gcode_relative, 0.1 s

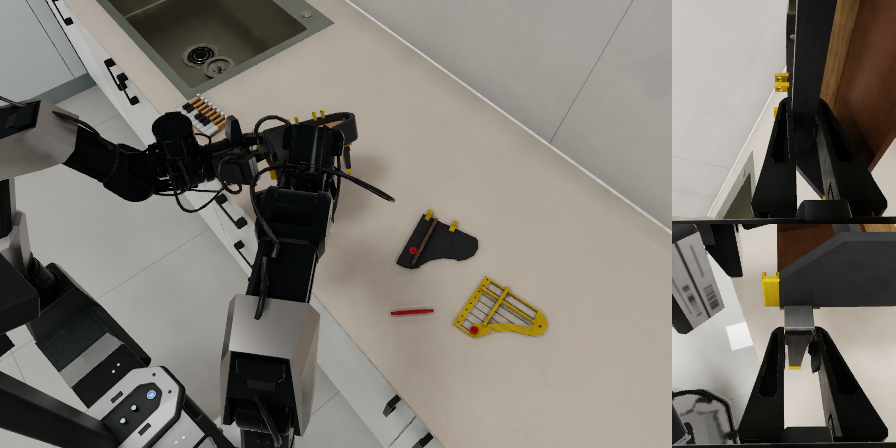R 376 -49 149, 36 61 -70, 86 -50 0, 14. L 453 36 144, 91 -41 -7, -26 -43 -87, 14. Camera 96 -385 750, 40 33 -85, 63 -77 -1

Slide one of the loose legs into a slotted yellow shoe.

T1 G91 G1 X0.1 Y0.2 Z-0.7 A0.0 B0.0 C0.0 S0.0
T2 G91 G1 X0.6 Y0.2 Z0.1 A0.0 B0.0 C0.0 S0.0
